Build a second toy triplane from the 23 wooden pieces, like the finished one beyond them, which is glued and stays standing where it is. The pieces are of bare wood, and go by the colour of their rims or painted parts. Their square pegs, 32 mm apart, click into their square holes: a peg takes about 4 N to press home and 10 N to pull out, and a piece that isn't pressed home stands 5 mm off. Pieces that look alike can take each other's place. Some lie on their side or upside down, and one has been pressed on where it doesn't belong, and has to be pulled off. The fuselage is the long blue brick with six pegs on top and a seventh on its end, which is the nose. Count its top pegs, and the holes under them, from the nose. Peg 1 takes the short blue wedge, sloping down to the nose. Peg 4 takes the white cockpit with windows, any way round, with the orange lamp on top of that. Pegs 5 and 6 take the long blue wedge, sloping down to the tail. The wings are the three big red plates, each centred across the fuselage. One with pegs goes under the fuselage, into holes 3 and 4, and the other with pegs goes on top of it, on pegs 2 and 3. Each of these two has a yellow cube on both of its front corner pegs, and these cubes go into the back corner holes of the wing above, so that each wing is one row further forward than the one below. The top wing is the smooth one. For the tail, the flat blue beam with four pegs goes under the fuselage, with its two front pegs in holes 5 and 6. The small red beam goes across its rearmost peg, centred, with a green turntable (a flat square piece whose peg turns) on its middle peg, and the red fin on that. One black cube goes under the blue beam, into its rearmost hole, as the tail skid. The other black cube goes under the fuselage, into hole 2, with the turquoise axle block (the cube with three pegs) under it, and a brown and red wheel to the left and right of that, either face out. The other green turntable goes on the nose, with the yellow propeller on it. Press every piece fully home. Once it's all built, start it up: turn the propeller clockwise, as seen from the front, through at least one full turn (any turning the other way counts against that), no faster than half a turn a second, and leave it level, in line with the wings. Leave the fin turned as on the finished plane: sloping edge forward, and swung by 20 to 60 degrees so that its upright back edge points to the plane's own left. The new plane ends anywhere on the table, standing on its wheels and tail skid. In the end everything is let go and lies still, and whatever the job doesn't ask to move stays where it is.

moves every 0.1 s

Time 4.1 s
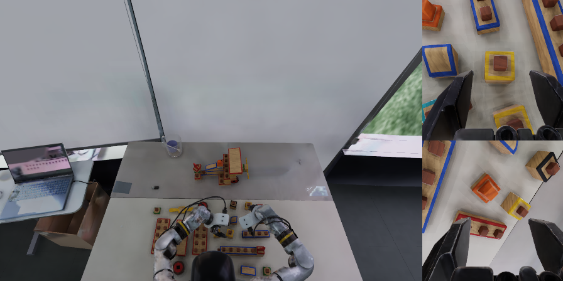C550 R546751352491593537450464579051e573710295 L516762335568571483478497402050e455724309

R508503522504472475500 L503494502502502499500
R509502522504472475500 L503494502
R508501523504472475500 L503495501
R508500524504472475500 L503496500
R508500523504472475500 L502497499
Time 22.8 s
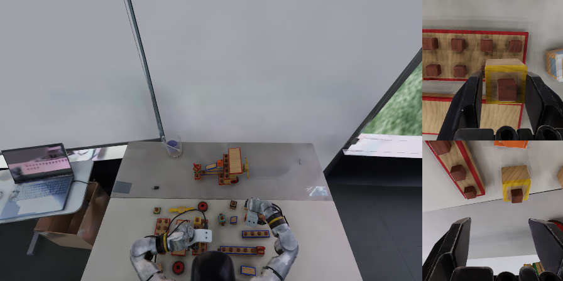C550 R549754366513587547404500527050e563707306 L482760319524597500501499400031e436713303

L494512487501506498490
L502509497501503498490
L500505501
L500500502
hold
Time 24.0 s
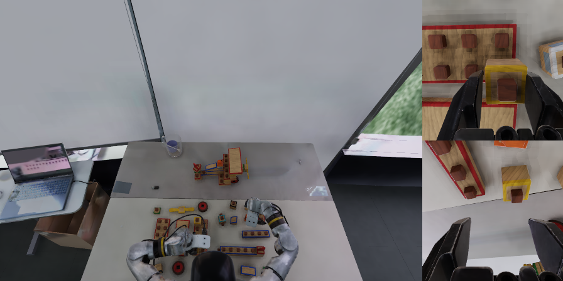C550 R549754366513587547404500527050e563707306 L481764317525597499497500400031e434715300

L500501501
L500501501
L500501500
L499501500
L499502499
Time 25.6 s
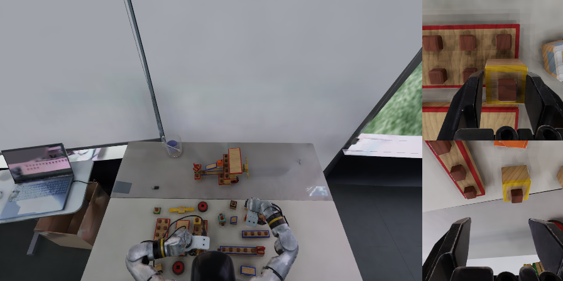C550 R549754366513587547404500527050e563707306 L481766316525597499496500400031e433716299

L498504497
L498504497
L500500499499500501490
L501496502501500500490
L501497502
L501497502
L501497502
L501497501
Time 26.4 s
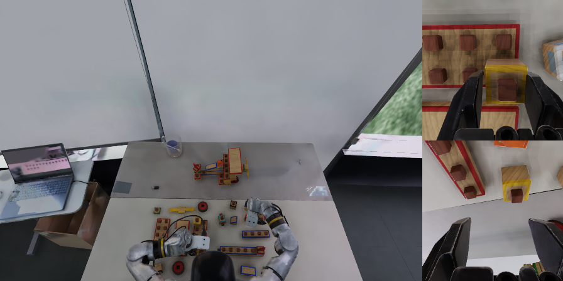C550 R549754366513587547404500527050e563707306 L481766316525597499496500400031e433716299

L501497501
L501497502
L501498501
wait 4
L500501501
L499501501
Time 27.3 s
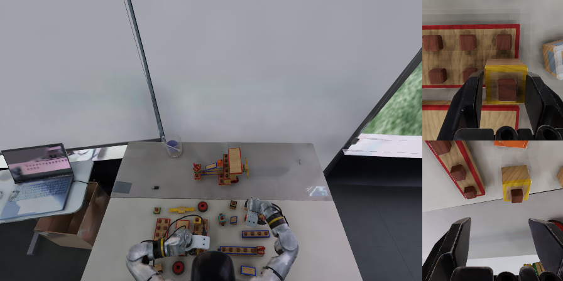C550 R549754366513587547404500527050e563707306 L481766317525597499496500400031e433716299

L499501500500500500514
L499501499500500501506
hold
L499502499
L499502498
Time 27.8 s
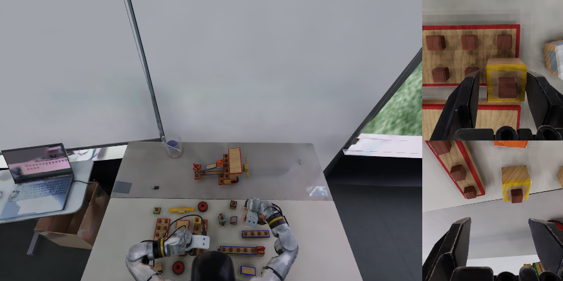C550 R549754366513587547404500527050e563707306 L481766317525597500496501400037e433716299

L499502499
hold
R480500502 L497491500
R461500504 L495481500
R447499505501501501500 L486474500
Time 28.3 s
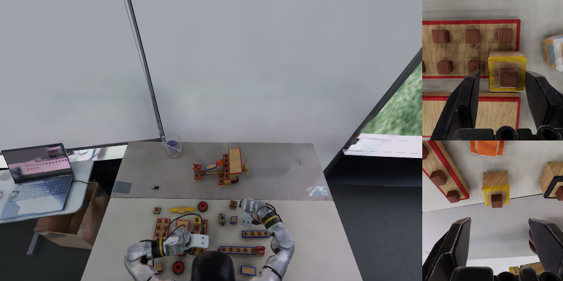C550 R543754366514587547404501526050e561709308 L480763317524597501496502400037e432714299

R447497505 L478475499
R457511504 L463483500499500499500
R465525503 L453490502
R487520503 L448495502499502499500
R496511502 L446496506501503499500
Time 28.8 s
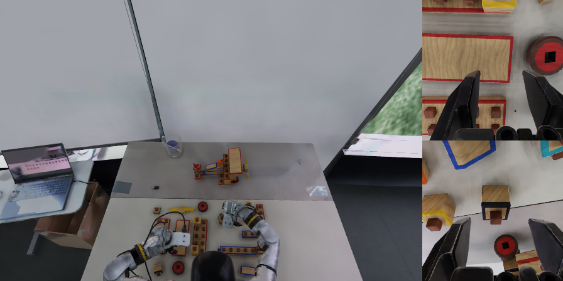C550 R524760367512587548404499527050e550714313 L461757316523597499499499400037e422704284

R502503501 L468497505501504499500
R500502500 L487498504501503499500
L499499502
L498499502
L499499501
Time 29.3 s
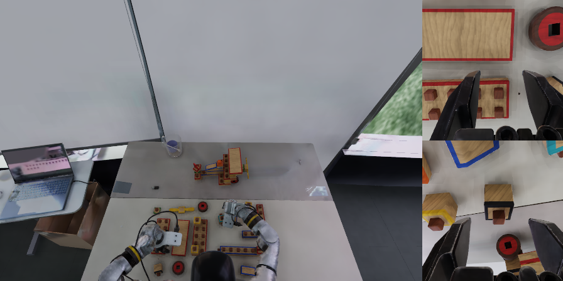C550 R524760367514587548404500528050e549714313 L453757317524597498496499400037e421701279

L499499501
hold
hold
Re501486502
Re499471504
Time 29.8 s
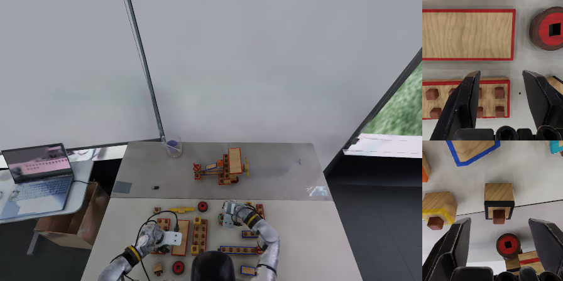C550 R524759368514586549404500527050e549712313 L453756317524597499496500400037e421701279

Re495462506
R502505496e494473504
R506504498
R505497502501503501500
R502492506503503502500
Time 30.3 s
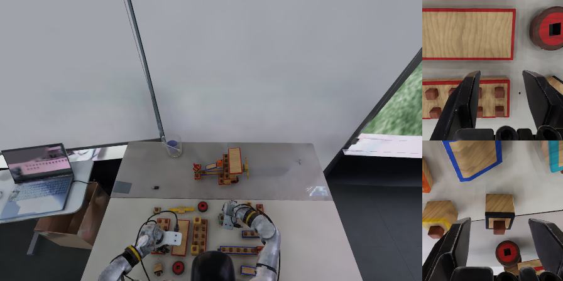C550 R524762366514587547404501527050e548704314 L453756317524597499496500400037e421701279

R501493505503502501500
R500495503
R500498501
hold
hold
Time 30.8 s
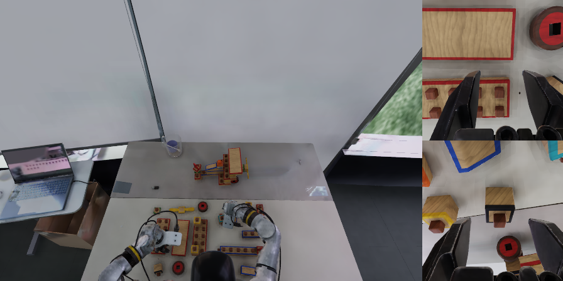C550 R525761366514586548404500528050e548703315 L453756317524597499496500400037e421701279

hold
hold
R501506505
R503511508
R505514509
R507514507
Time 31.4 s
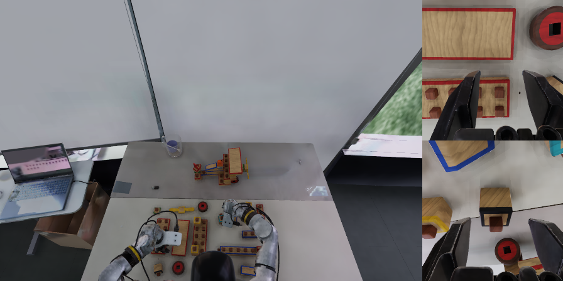C550 R524763369513587548404499528050e545704315 L453756317524597499496500400037e421701279

R506512506
R506510505
R506510504
R505509503
R505509502
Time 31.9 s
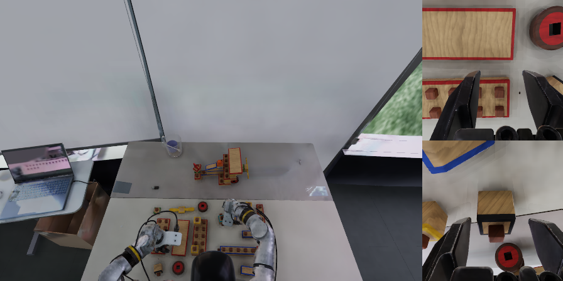C550 R525767371513586549404498528050e543707316 L453756317524597499496500400037e421701279

R505509503
R505507502
R505505500
R505504499500500499460
R504504498500500499460
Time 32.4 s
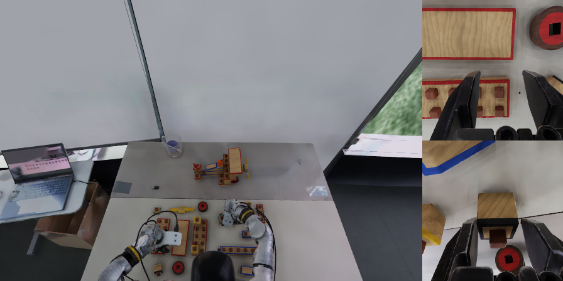C550 R525768372512586549404498528034e541708316 L453756317524597499496500400037e421701279

R503503499500500498464
R503503499499500498470
R503503499499500498470
R503503499499500499470
R503503499
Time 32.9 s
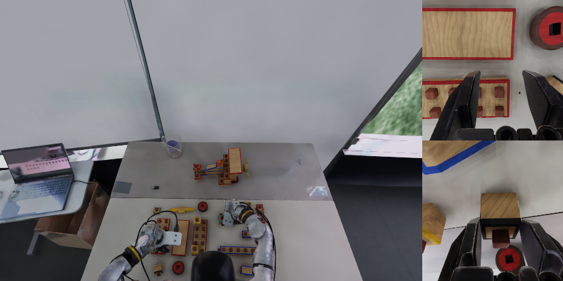C550 R525768372513586549404499528031e541708316 L453756317524597499496500400037e421701279

R503503498
R502503498
R502503498
R502503498
R501503498
R501502499
R501502499
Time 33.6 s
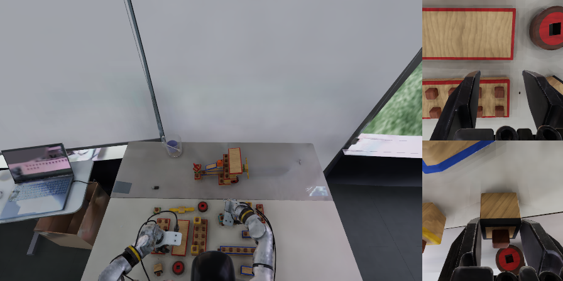C550 R525768372513586549404499528031e541708316 L453756317524597499496500400037e421701279

R502502499
R501502499
R501502499
R501502498
R501502498
R497488495500497500490
R493473492500494500490
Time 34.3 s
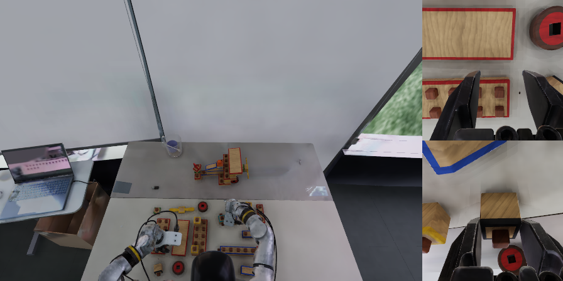C550 R527767371514587548404501527031e543707315 L453756317524597499496500400037e421701279

R475459479500484501490
R461448473502478502490
R448463460501470503490
R444479454500467503490
R459497468501476503490
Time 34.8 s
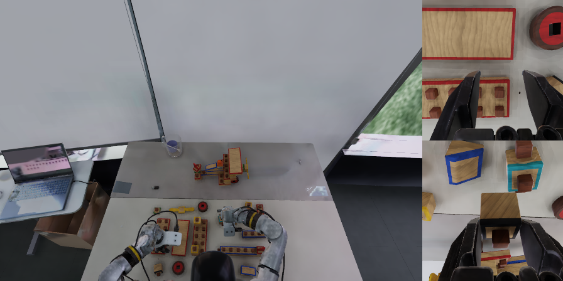C550 R516756357499588548400501497031e552697313 L453756317524597499496500400037e421701279

R474505485503486503490
R487503499503495503490
R490498501502497502490
R492497500501498502490
R492497500501498502490
R493497500
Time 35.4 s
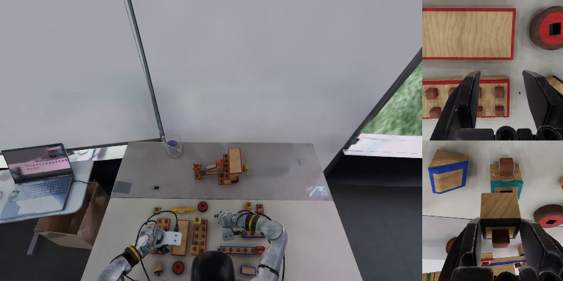C550 R512757353494587550401501486031e552698313 L453756317524597499496500400037e421701279

R493497499
R493497499
R494497500
R496497501
R498497501
